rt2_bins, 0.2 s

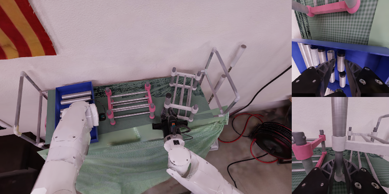R 619 -24 40, 97 -6 -25, -6 -100 0, 16. L 619 341 27, 33 20 -92, -94 -5 -34, 30. Camera 264 126 813, 49 -8 -87, -16 -99 0

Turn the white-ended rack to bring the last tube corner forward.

0 126 126 129 129 128 137 255 128 128 137 128 129 128 170
